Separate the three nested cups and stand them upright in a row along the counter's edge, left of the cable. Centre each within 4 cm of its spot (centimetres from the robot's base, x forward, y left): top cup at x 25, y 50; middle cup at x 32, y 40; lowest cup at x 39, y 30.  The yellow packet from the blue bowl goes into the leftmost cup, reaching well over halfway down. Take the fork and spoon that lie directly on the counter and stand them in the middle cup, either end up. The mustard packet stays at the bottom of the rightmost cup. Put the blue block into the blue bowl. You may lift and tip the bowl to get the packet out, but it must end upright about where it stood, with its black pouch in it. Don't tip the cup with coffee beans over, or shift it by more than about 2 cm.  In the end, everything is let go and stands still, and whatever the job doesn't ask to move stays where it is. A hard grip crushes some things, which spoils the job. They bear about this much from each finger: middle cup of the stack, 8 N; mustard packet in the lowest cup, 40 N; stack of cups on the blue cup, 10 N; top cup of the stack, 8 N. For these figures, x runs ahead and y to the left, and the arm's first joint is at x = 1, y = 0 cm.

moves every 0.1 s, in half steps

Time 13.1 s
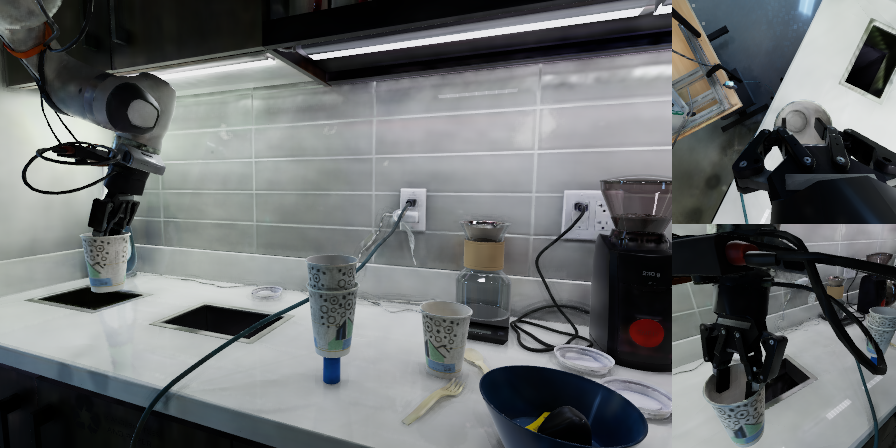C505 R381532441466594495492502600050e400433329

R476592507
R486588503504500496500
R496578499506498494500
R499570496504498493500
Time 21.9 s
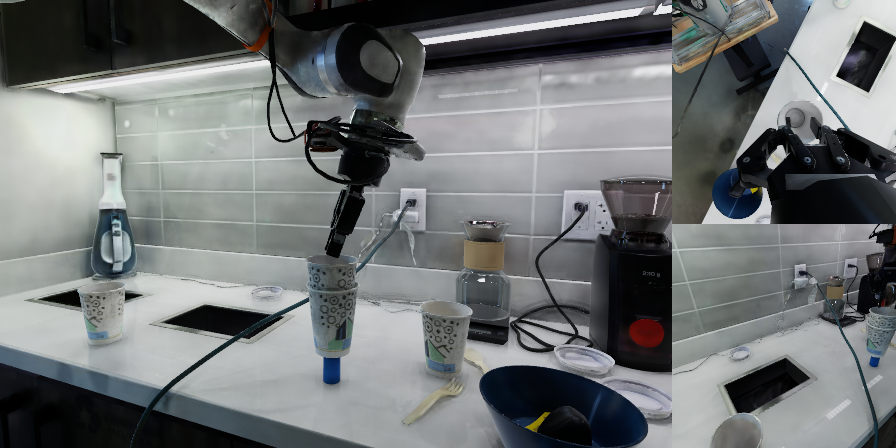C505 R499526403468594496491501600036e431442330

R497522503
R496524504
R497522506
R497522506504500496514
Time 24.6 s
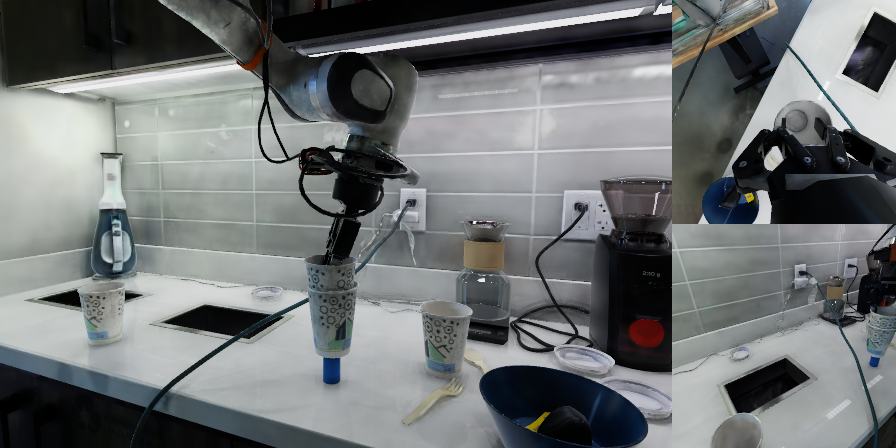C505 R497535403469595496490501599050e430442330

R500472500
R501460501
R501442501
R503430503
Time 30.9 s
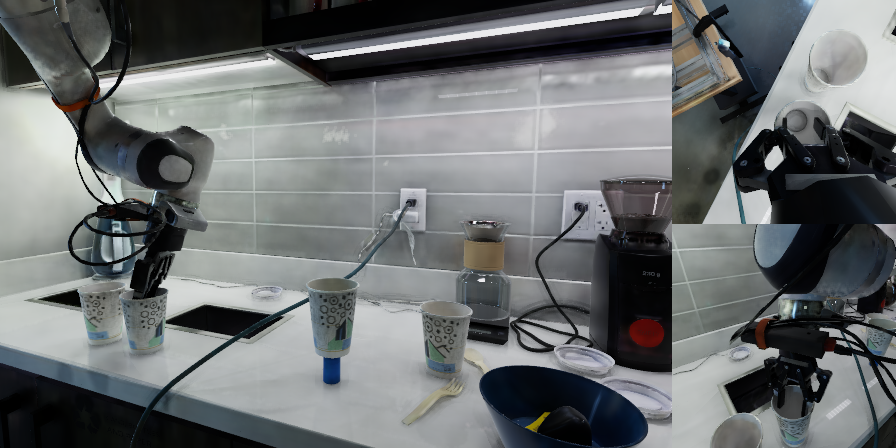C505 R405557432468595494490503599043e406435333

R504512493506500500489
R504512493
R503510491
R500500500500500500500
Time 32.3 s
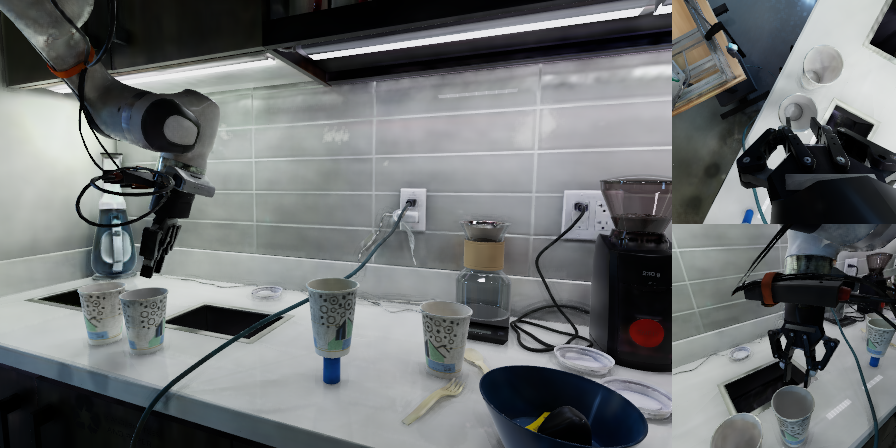C505 R413539431470595497490500599036e403432325

R658420444
R675450438
R680466438
R682474439
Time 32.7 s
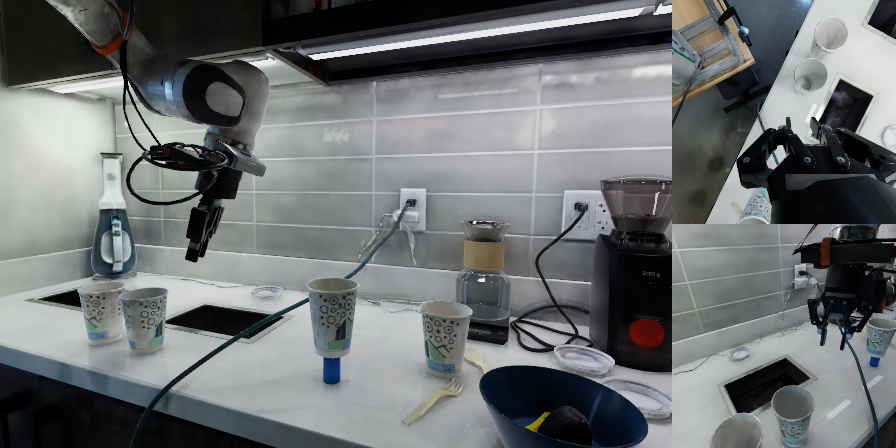C505 R439531422469595499492499600036e406432322

R682476445494496500500
R682482451
R683486452496496501500
R680494452494498503500
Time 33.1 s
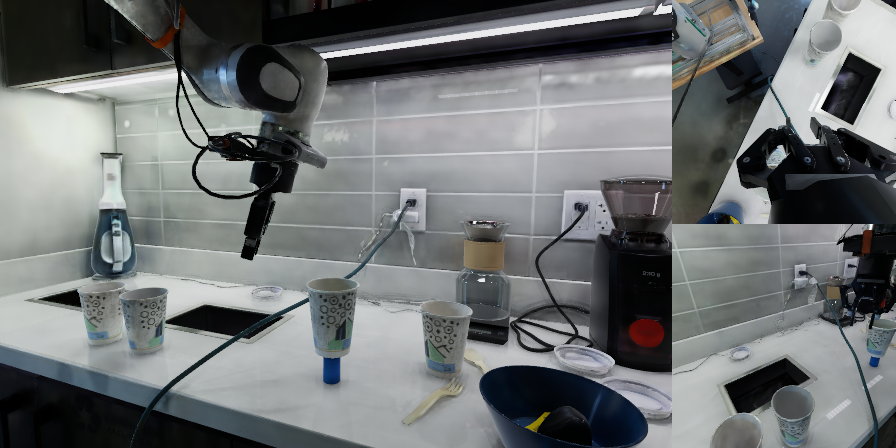C505 R466529413470595500492497600036e413434323

R678500455494498503500
R662506460493496502500
R648510465493496502500
R624510473492496503500
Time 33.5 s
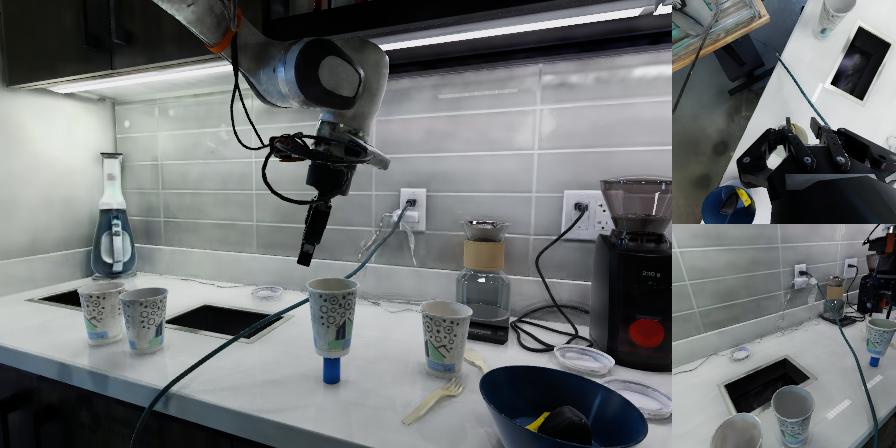C505 R489530406470596501492497600036e423438327

R607508476492496503500
R572502486493496502500
R544498492493498502500
R521494495493498502500
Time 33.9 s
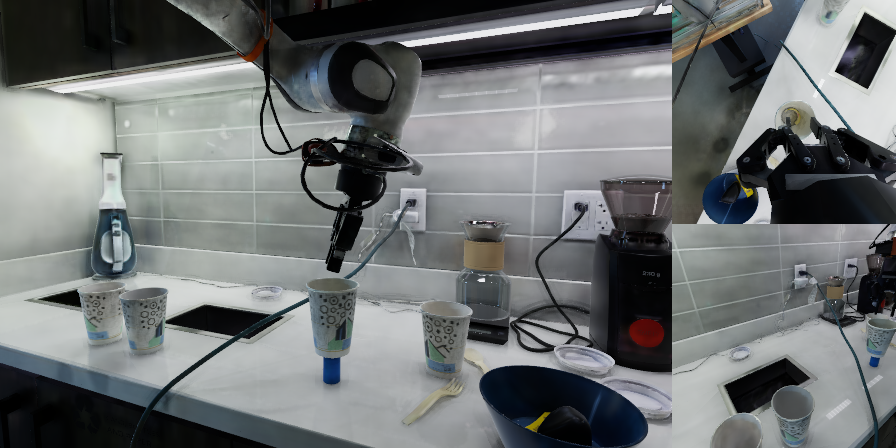C505 R499532405470595501492497600036e430441329

R511492494493498502500
R510492493493498502500
R508494491493498502500
R508496494493498502500
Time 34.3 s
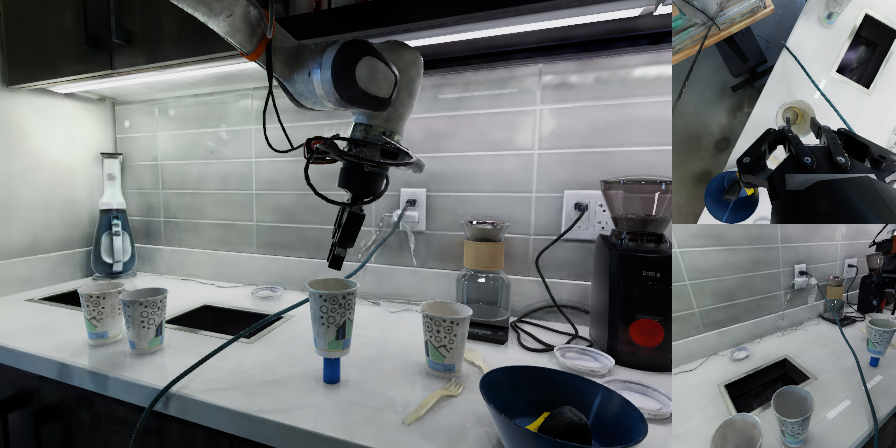C505 R500531404470595499491499600036e430442330

R507500498
R506502500
hold
hold
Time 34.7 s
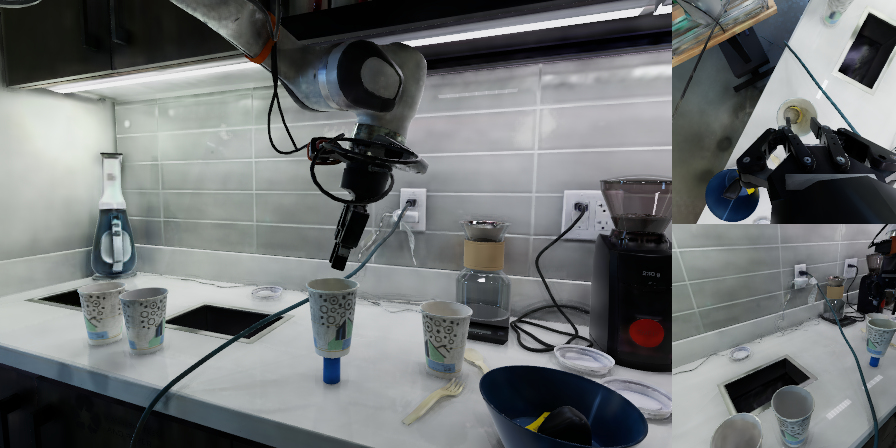C505 R501531404469595497490500600036e432443331

hold
R497498500
R497498500
R496498499
R496498499
R497498497
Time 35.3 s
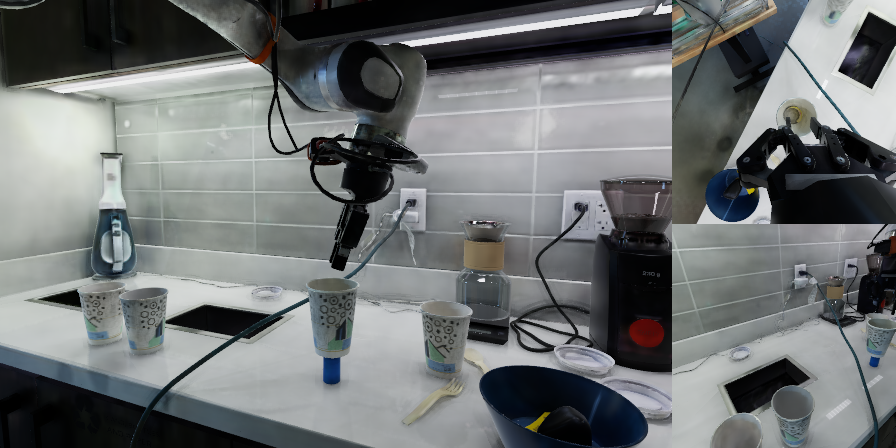C505 R501531404469595497490500600036e432443331

hold
hold
R497498497
R497498497
R496498499
R496498499
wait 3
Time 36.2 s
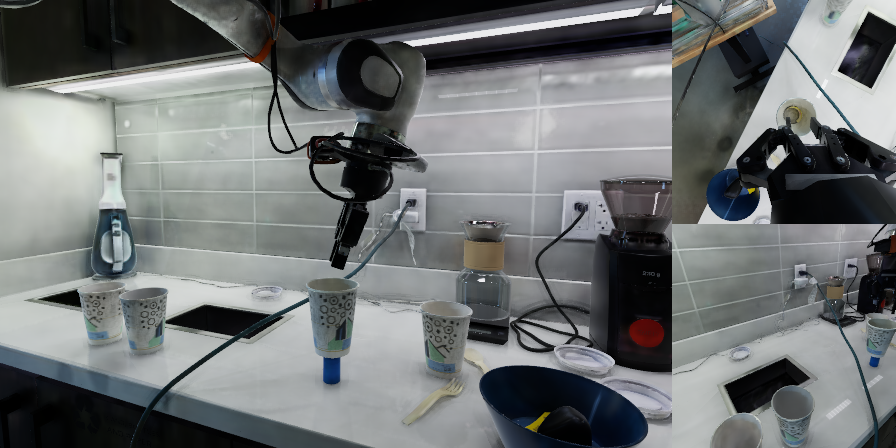C505 R501531404469595497491500600036e432443331

hold
R497502497
hold
hold
hold
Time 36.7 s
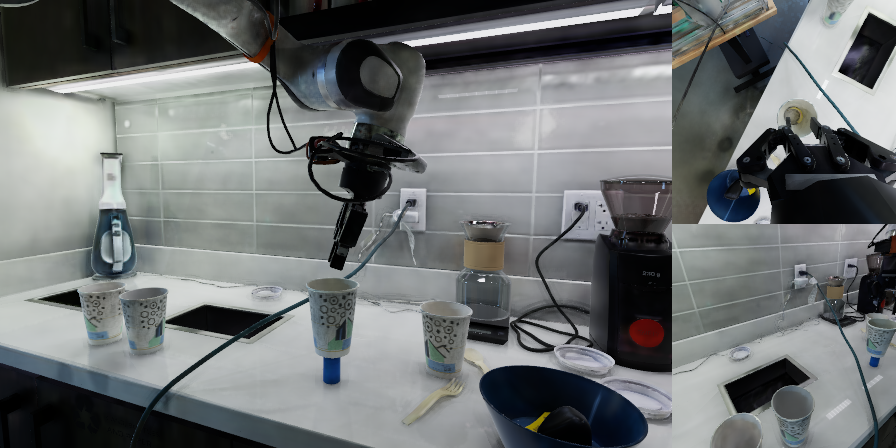C505 R500531404469595496491501600036e431443331

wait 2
R501506501
R500512500
R499516501
R500520503
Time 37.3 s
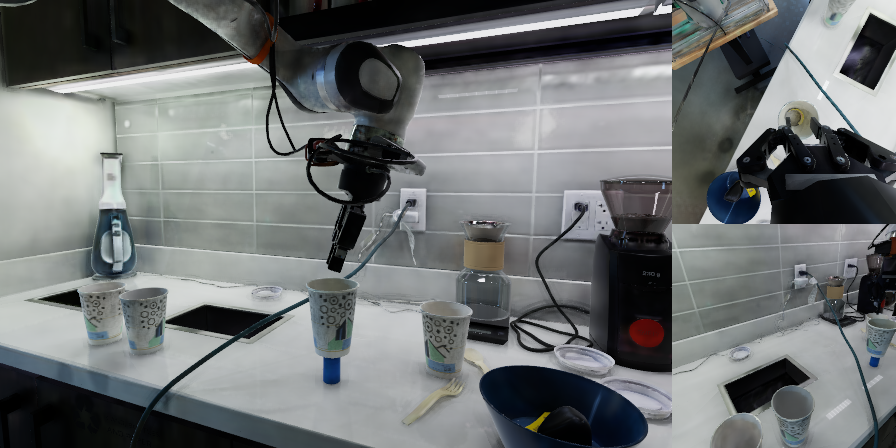C505 R500532403468595496491501600036e431443331

R501522504
R503520506
R503522506
R503522508
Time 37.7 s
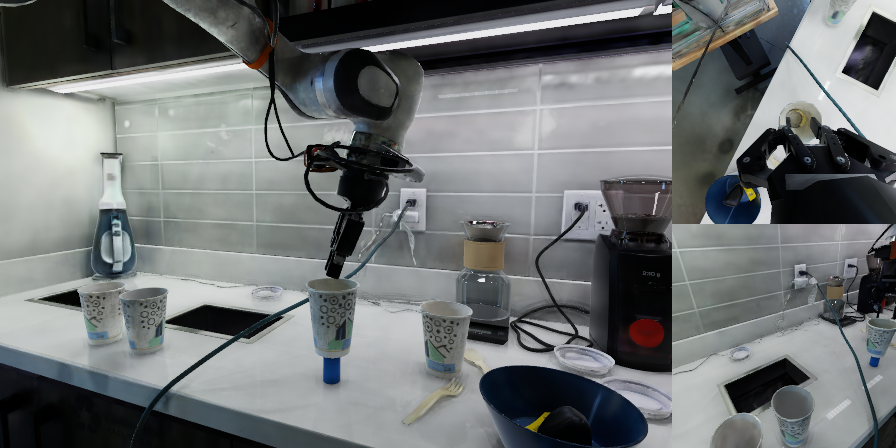C505 R499535403468595495491502600036e431443331

R503520508
R503520508
R503522508
R503520508
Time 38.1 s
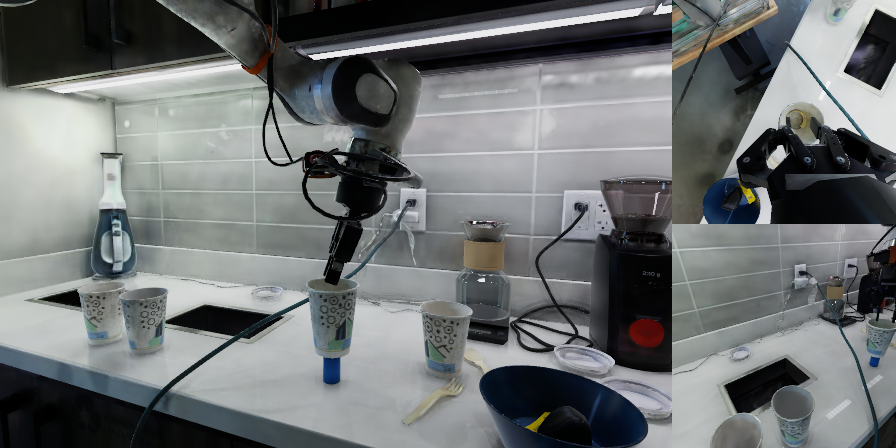C505 R498537403468595495491502600036e431443331

R503522508
R503522508
R504522510
R504522510506500497514
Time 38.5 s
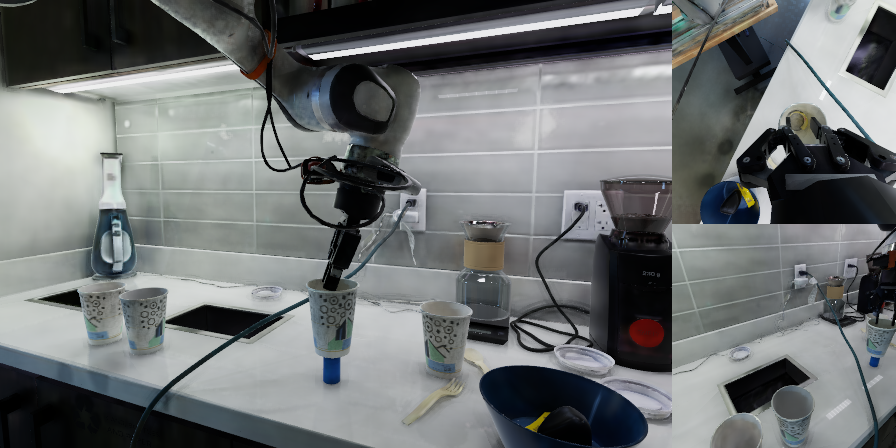C505 R498540403468595495491502600038e431443331

R504522510506500497514
R504518510506498497511
R504518510
R504518510
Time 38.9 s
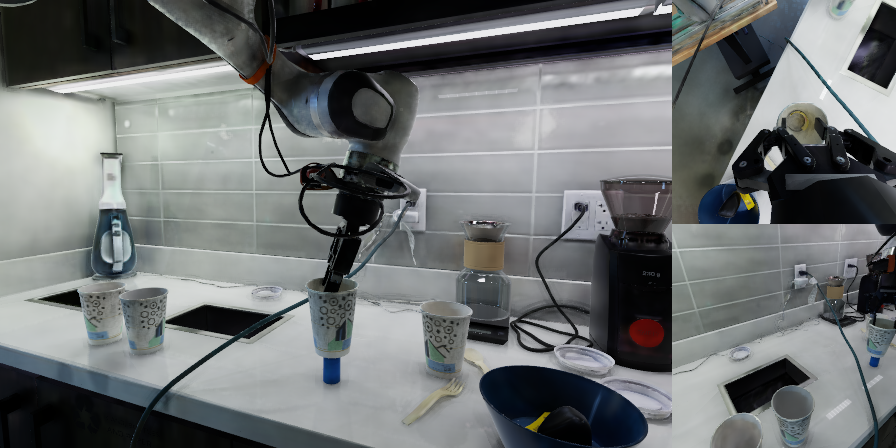C505 R498542402469595496492502600050e431443331

R504516510
R503518511
R503520511
R503518511
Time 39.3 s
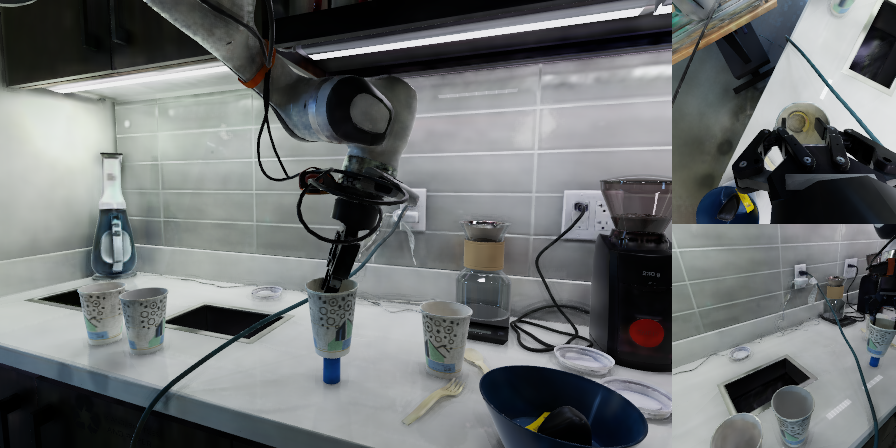C505 R497544402469595496492502600050e431443331

R503520511
R504520510
R506518511
R506520511
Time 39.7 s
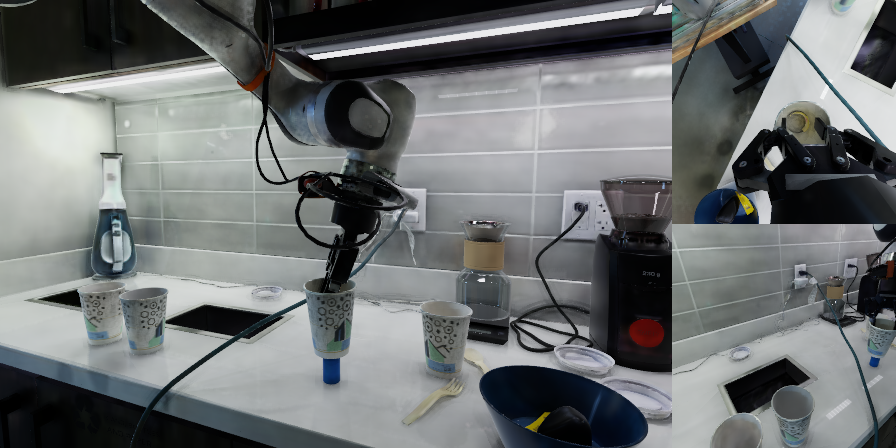C505 R497545402469595496492502600050e431443331

R503524511
R503524511
R502528510
R502534510
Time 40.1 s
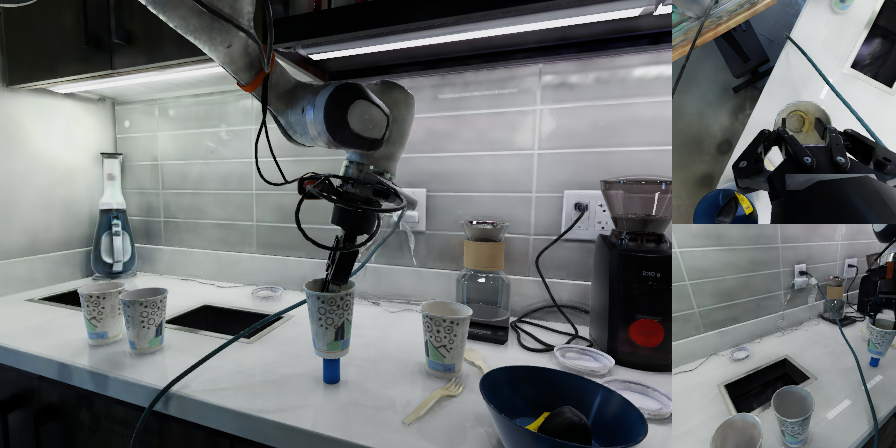C505 R497546403470595496492501600050e431443331

R500500500500500500500
R500500500
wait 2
R500492500
R500484500
R500470500
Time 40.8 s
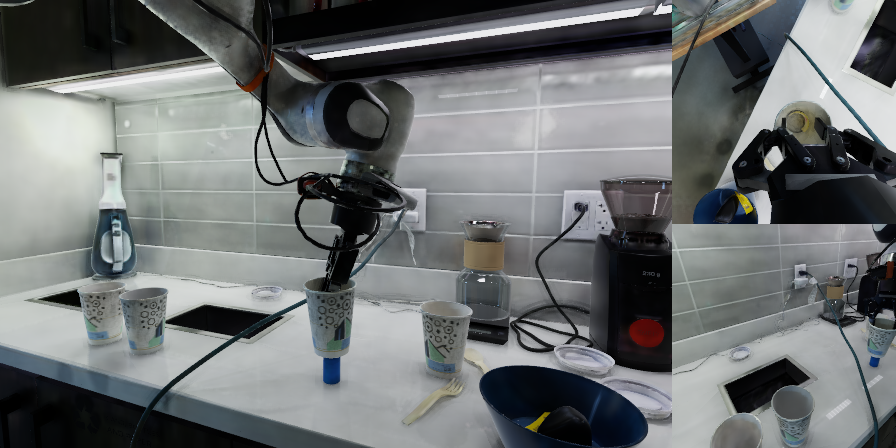C505 R497545403470595496492501600050e431443331

R500458500
R501442501
R503428503
R506432506
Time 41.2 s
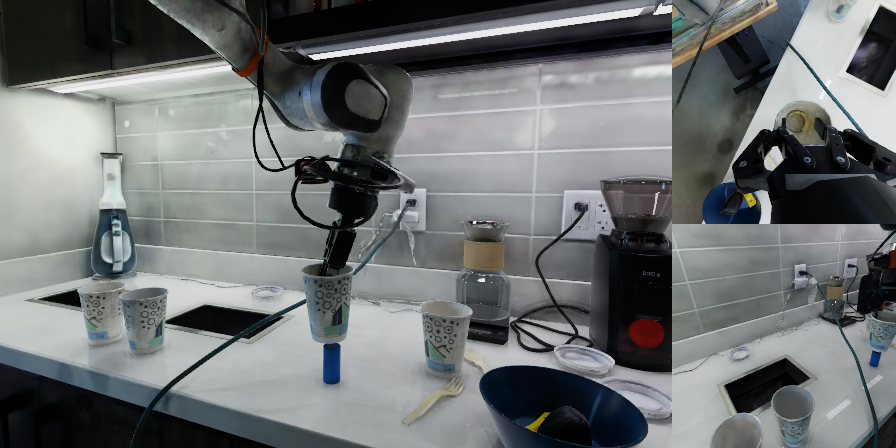C505 R496538402470595496492501600050e429441329

R509440506
R509462506
R509482506
R509492506
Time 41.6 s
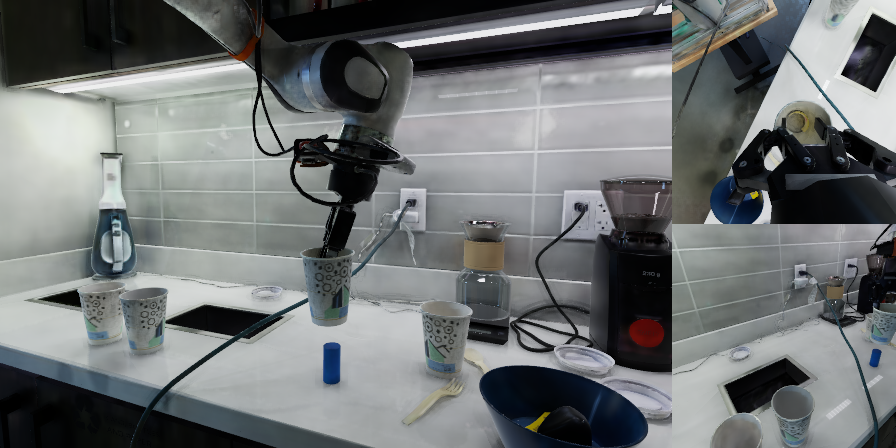C505 R496532402470595496492501600050e427440328

R507496507
R509496508
R509496508
R509498508
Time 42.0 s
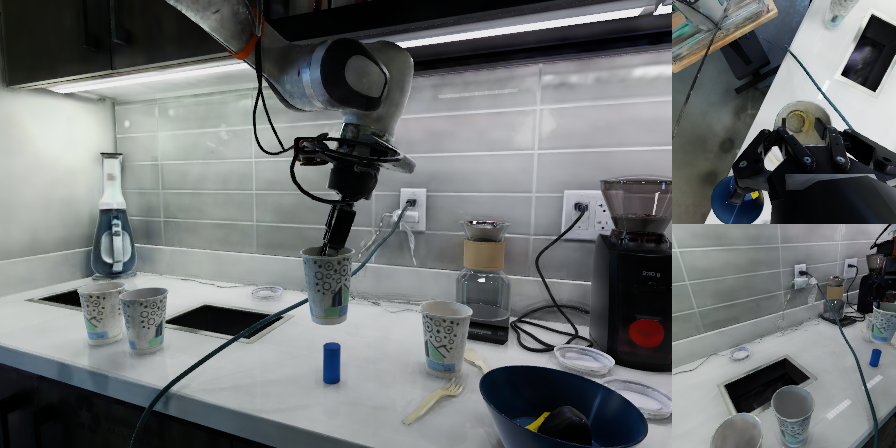C505 R496531402470595496492501600050e428440328

R509502508
R507504507
R506506506
R503504503
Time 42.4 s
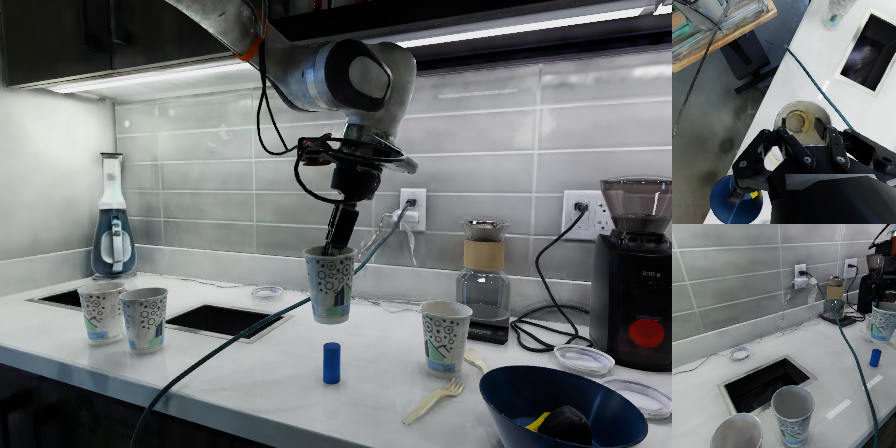C505 R497532403469595496492501600050e429441329

hold
hold
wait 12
R477496503
R456496508
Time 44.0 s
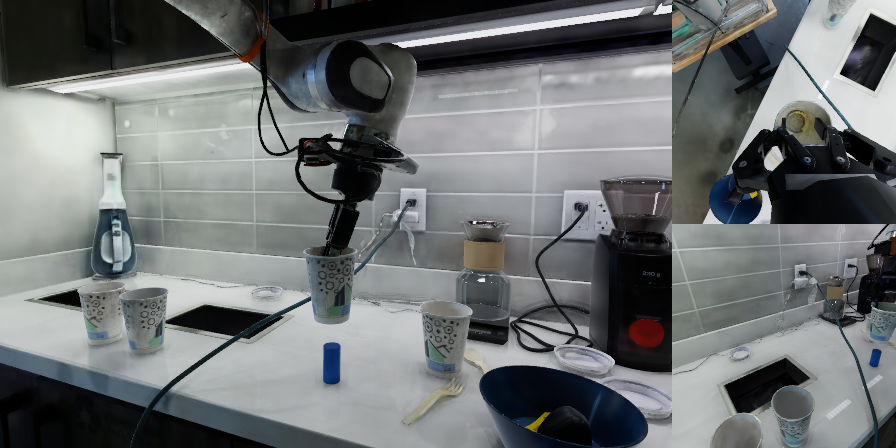C505 R497532403469595496492502600050e428441329

R427494515
R404494518
R379492524
R365492530
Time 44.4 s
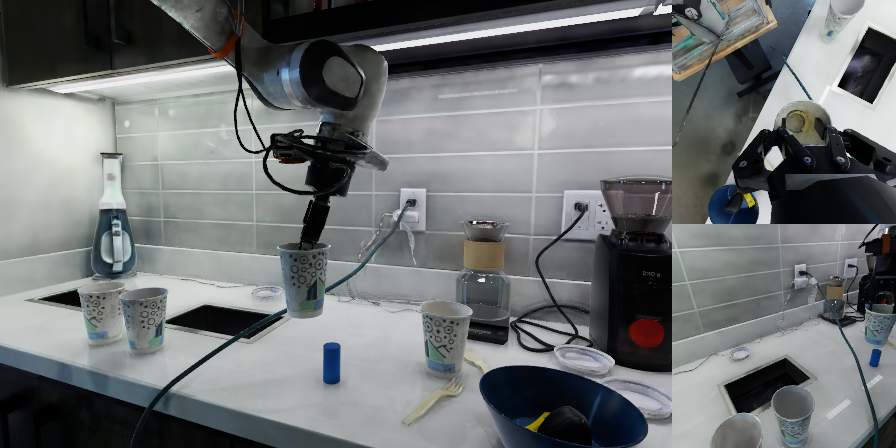C505 R484530406469595493491504599050e422438328

R344494538507502498500
R329496541507504498500
R325500539507504498500
R328502536508504497500
